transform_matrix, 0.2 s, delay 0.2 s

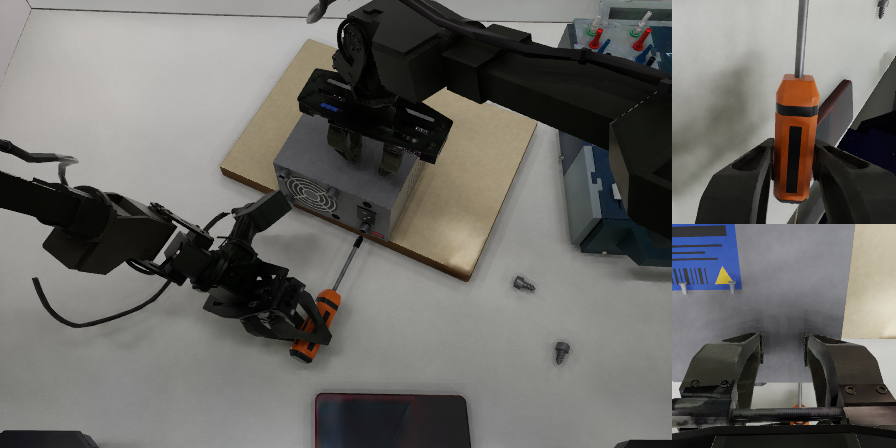R 377 -18 124, 3 2 -100, -44 -90 -3, 29. L 197 49 53, -26 -70 -67, -27 -61 74, 24. Camera 22 -6 677, 44 4 -89, 2 -100 -4
right matrix: 0.897 -0.441 0.028 0.377 -0.441 -0.897 0.023 -0.018 0.014 -0.033 -0.999 0.124; gripper: 0.029
left matrix: 0.928 -0.268 -0.260 0.197 -0.372 -0.613 -0.697 0.049 0.027 0.743 -0.668 0.053; gripper: 0.024

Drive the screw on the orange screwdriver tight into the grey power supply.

right matrix: 0.905 -0.425 -0.007 0.366 -0.425 -0.905 -0.001 -0.019 -0.006 0.004 -1.000 0.110; gripper: 0.030
left matrix: 0.929 -0.268 -0.254 0.201 -0.368 -0.609 -0.702 0.049 0.033 0.746 -0.665 0.054; gripper: 0.000
